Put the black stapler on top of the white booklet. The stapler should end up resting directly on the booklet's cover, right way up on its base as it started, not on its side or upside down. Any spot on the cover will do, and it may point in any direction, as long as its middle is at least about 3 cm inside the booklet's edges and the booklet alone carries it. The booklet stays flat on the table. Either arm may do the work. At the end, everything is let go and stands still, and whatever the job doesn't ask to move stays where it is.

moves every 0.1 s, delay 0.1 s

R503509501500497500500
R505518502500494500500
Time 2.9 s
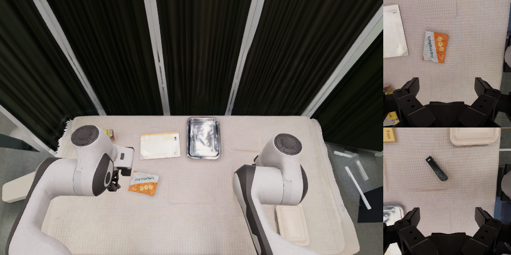C561 R563723311499600499496499400085e558637195 L436720318500600501498501400085e433637199

R511542504500485500500
R517564505500477500500
R521584505500471499500
R521595504499468499500
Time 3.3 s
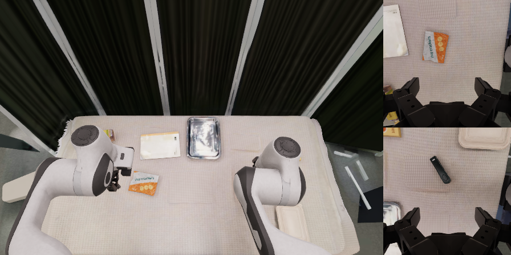C561 R566732314499600500509501400085e559635199 L436720318500600501498501400085e433637199

R518597503499467499500
R515596503499467499500
R511585503499470499500
R509575502499474499500
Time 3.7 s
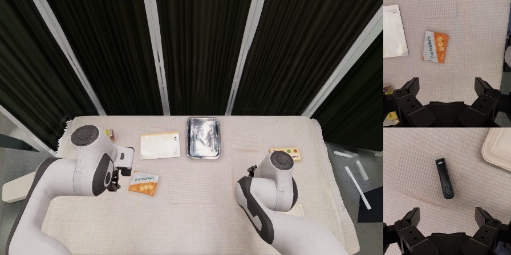C561 R571758315499600501539501408085e562630217 L436720318500600501498501400085e433637199

R506556502499480499500
R504540501499485499500
R503523501499490500500
R502511501500494500500
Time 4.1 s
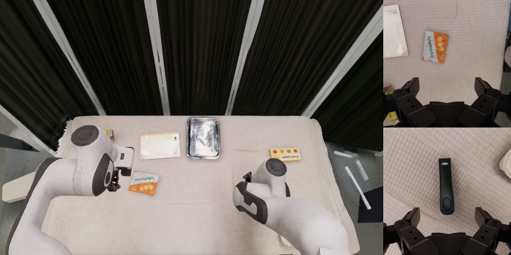C561 R573775315500600500556500417085e563629235 L436720318500600501498501400085e433637199

R501504502501497500500
R501501503
R500501502
hold
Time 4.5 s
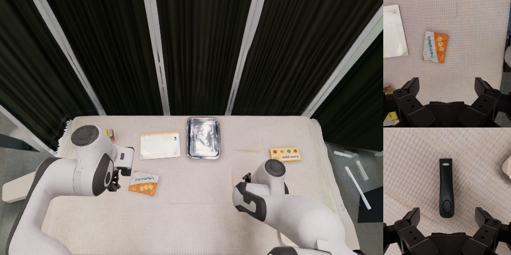C561 R573776316500600500558500418085e563630238 L436720318500600501498501400085e433637199

hold
hold
hold
hold
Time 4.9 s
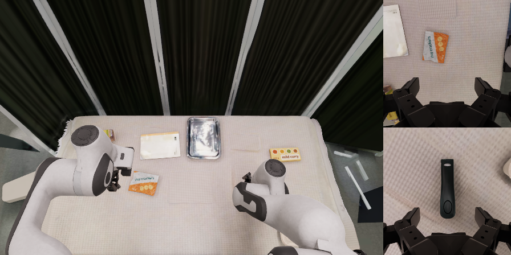C561 R573776316500600501559501419085e563630238 L436720318500600501498501400085e433637199

hold
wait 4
R505502503
R510505506
R518511512
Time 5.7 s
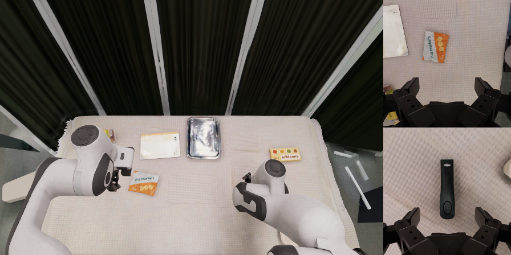C561 R574777316500600501559501419085e563630240 L436720318500600501498501400085e433637199

R525518518
R527526520
R526533520
R520536516
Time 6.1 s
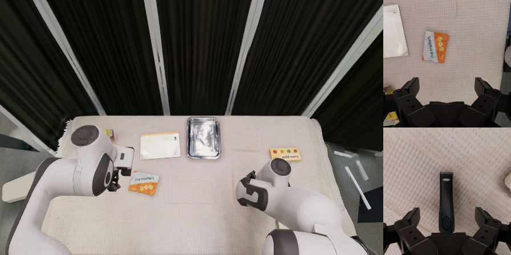C561 R580782321499600502559502419085e563632249 L436720318500600501498501400085e433637199

R514537512
R508530509498499500472
R503522507498499500472
R501513506499499500475
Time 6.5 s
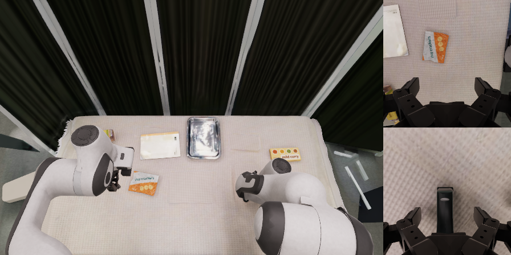C561 R584790322500600501559500419077e563635260 L436720318500600501498501400085e433637199

R501506505500500500484
R500502504500500501493
R499500503
R499500502
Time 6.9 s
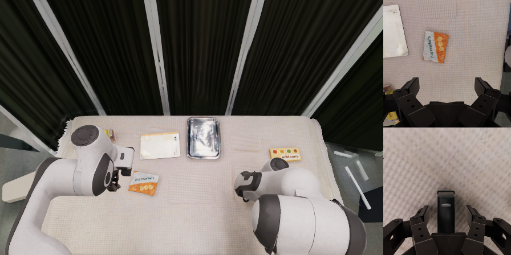C561 R584792323501600500560499420056e562637264 L436720318500600501498501400085e433637199

R499500502
hold
hold
hold
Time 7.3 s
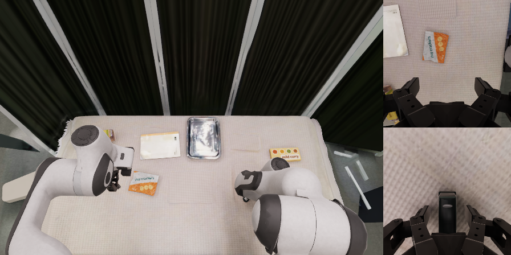C561 R584792324500600501560500420056e563637264 L436720318500600501498501400085e433637199

hold
hold
R499500499499500500460
R499500499500500500460
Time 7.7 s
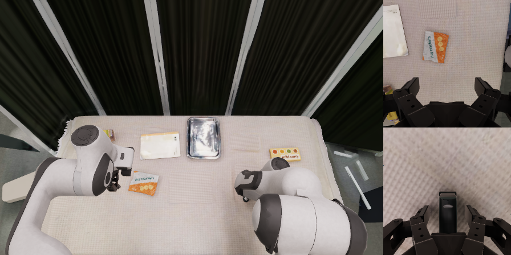C561 R584792324500600500560500420053e563637265 L436720318500600501498501400085e433637199

R499499500500500500460
R499499500500500500460
R500499500500500500465
R500499500500500500473
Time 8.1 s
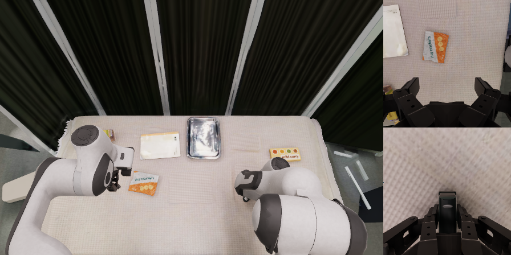C561 R584792324500600500560500420026e563637265 L436720318500600501498501400085e433637199

R500500499500500500474
R500500499500500500474
R500500499
R500500499
R500500499
R500500499
R499493500
R499487500
R493470503
R487453506
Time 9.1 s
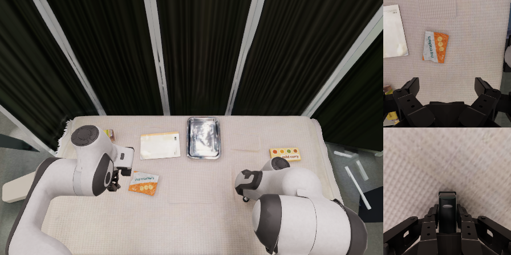C561 R584791323499600499560499420026e563636262 L436720318500600501498501400085e433637199

R467447517
R448448525
R433462532
R426477535
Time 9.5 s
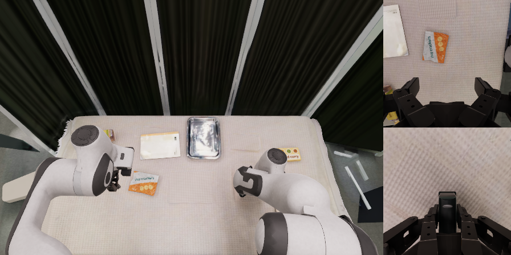C561 R575780328499600499561500420026e561633254 L436720318500600501498501400085e433637199

R425489538
R428497541
R431501544500503498490
R432504547499503498490
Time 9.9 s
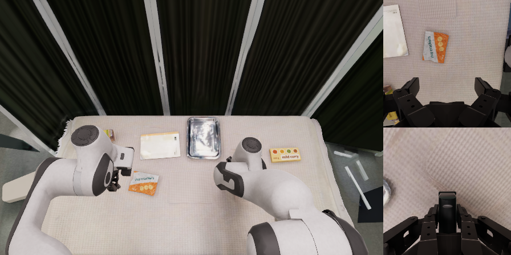C561 R551775338498600501561501421026e556633254 L436720318500600501498501400085e433637199

R431505548499503499490
R430505550499503499490
R429505550500503499490
R428505551500503499490
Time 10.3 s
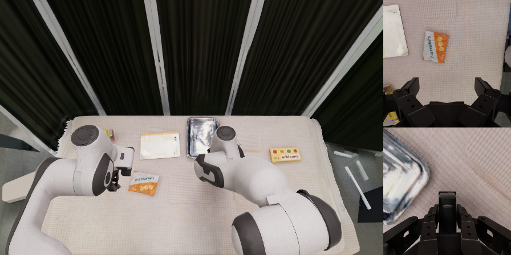C561 R530775349499600500562501421026e550637263 L436720318500600501498501400085e433637199

R428505551500503499490
R428504551500503499490
R429504552500503498490
R429505553500503498490
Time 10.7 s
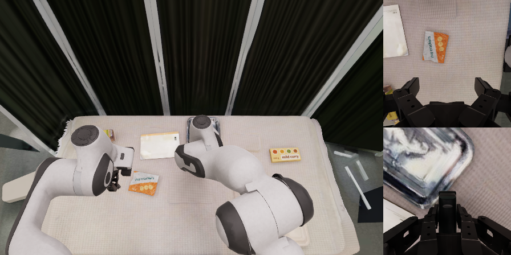C561 R505775362498600500561501421026e541644273 L436720318500600501498501400085e433637199

R432505552500503498490
R435506551500503498490
R442507549501503497490
R447507548501503497490
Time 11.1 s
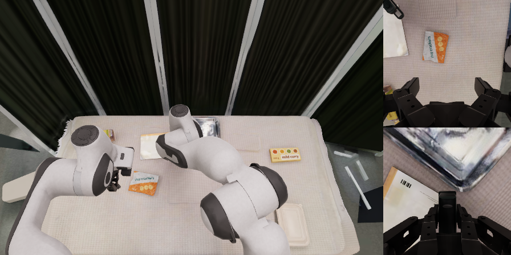C561 R487775372497600499561501421026e534652281 L436720318500600501498501400085e433637199

R454509545501503497490
R459511542502503497490
R467516537502502497490
R473521532502502497490
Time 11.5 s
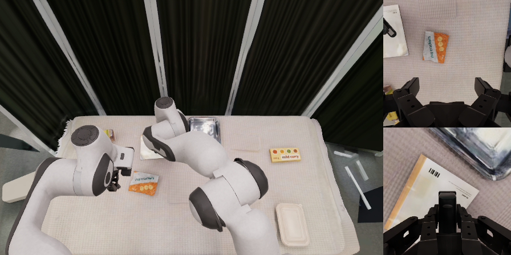C561 R473777381497600498561500421026e527663288 L436720318500600501498501400085e433637199

R482523525502502497490
R488523520502503497490
R494517515502503497490
R497512512502503497490
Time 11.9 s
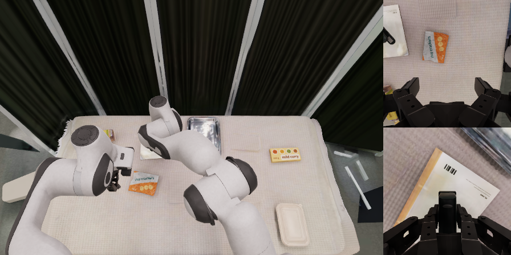C561 R467784386497600498561500421026e523672292 L436720318500600501498501400085e433637199

R498505510502502497490
R499501508502502497490
R499499507502502497490
R500498507502502497490
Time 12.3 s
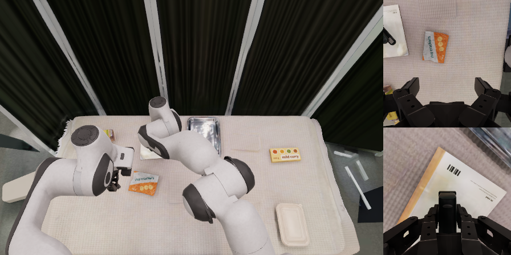C561 R467785387498600498561500421026e522674293 L436720318500600501498501400085e433637199

R500499506502502497490
R500499506502502497490
R499500505502502498490
R499501503
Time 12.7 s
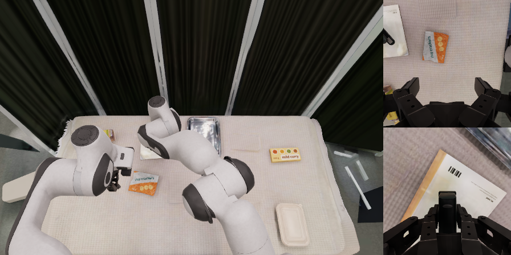C561 R467785388499600499560500420026e522675294 L436720318500600501498501400085e433637199

hold
hold
hold
hold
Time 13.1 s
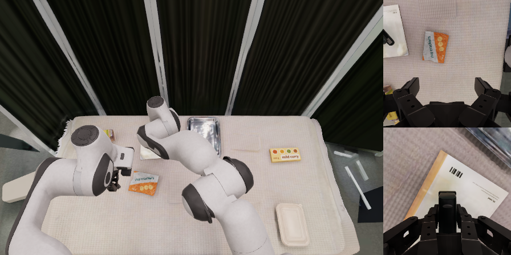C561 R467785388500600500559500419026e522675294 L436720318500600501498501400085e433637199

hold
R500502500
R500504500
R500509500
R500513500
R500515501
R499515502
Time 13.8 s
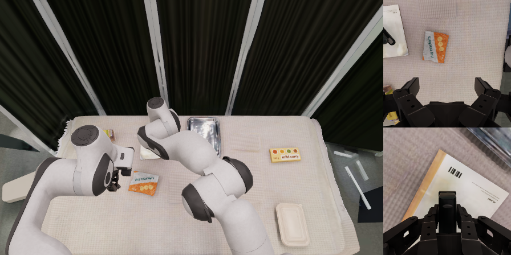C561 R467787388501600499559499419026e522676294 L436720318500600501498501400085e433637199

R499512503
R498509503
R498505504502500501519
R498502504502500501519
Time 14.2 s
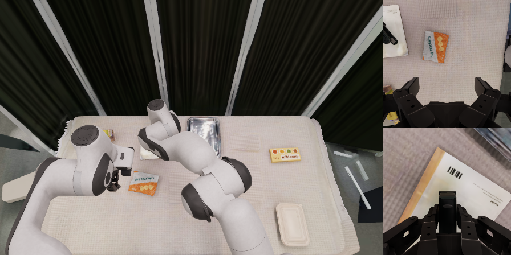C561 R467791387501600499559498419026e521678295 L436720318500600501498501400085e433637199

R498501503502500501519
R499501503501500501512
R499502502
R500502501
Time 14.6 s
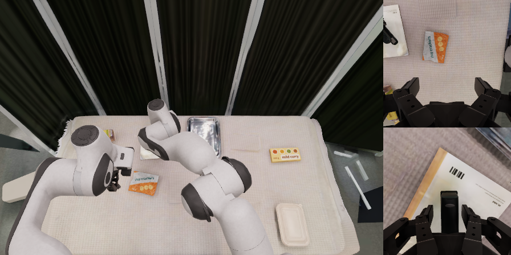C561 R467790388500600499559499419045e521678295 L436720318500600501498501400085e433637199

R500503501
R500502500
R501502500
hold
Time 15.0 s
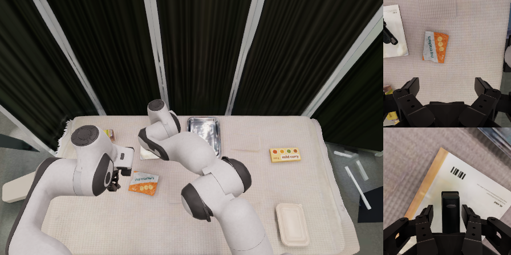C561 R466791388500600500559500419045e521678295 L436720318500600501498501400085e433637199

hold
hold
R500493500500500500511
R500486499500500500511
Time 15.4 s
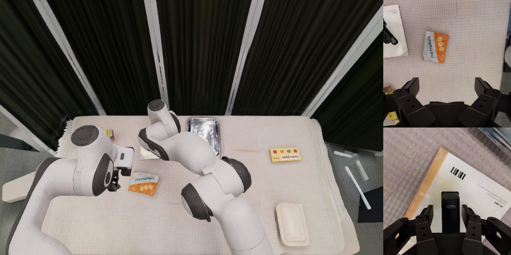C561 R467791388500600500559500419047e521678295 L436720318500600501498501400085e433637199

R500468499500500500508
R501451498
R502436496
R503429493
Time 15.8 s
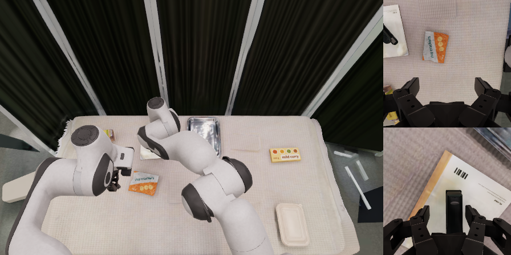C561 R466783390499600502559502419056e522675294 L436720318500600501498501400085e433637199

R504439492498500499529
R505453490498500499529
R505474490497500499525
R505489489497500498517
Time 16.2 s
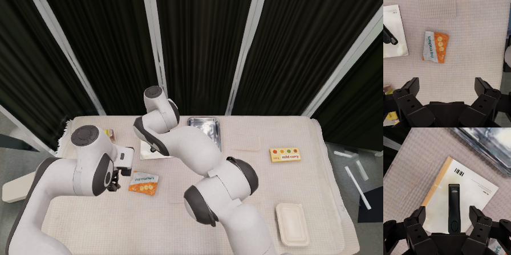C561 R465768391498600503559503419072e524669291 L436720318500600501498501400085e433637199

R505497490497500498509
R504499490497500498500
R504498491
R504498491
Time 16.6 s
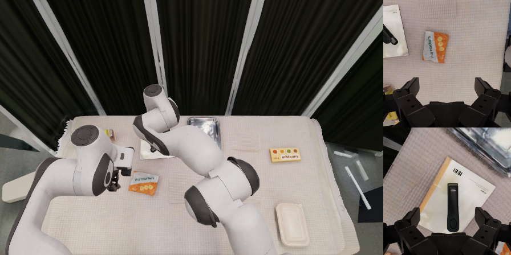C561 R466767390499600501559502419085e524668290 L436720318500600501498501400085e433637199

R503498493
R503497495
R502497496
R502496497
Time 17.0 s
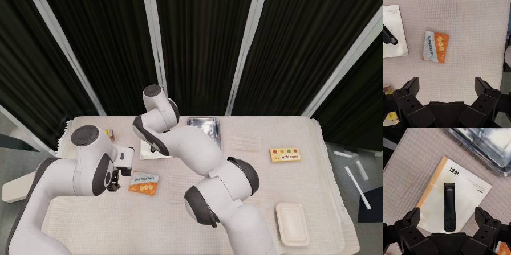C561 R466767389500600500559500419085e524668290 L436720318500600501498501400085e433637199

R501497498
R501498498
hold
hold
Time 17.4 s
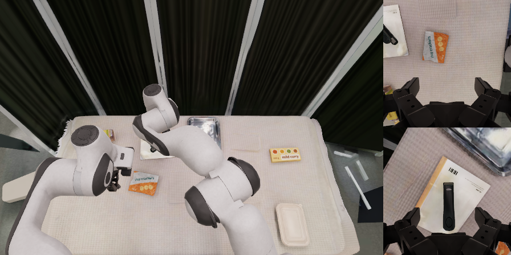C561 R466766388500600500559500419085e524667290 L436720318500600501498501400085e433637199

hold
hold
hold
hold
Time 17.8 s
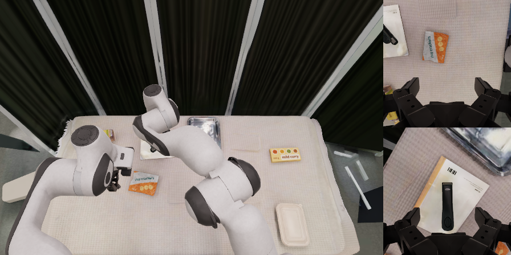C561 R467766388501600500559499419085e524667290 L436720318500600501498501400085e433637199

hold
hold
hold
hold
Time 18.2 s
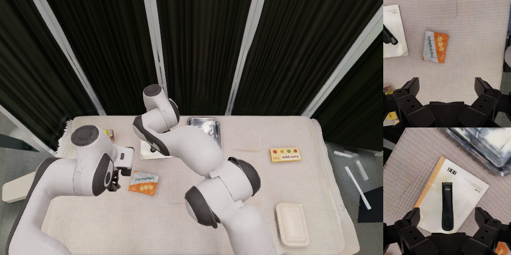C561 R467766388501600500559499419085e524667290 L436720318500600501498501400085e433637199

hold
hold
hold
hold
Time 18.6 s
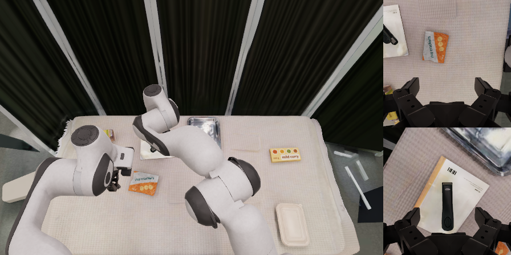C561 R467766388501600500559499419085e524667290 L436720318500600501498501400085e433637199

hold
hold
hold
hold
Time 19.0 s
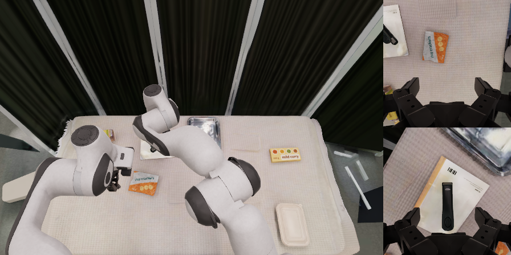C561 R467766388501600500559499419085e524667290 L436720318500600501498501400085e433637199

done
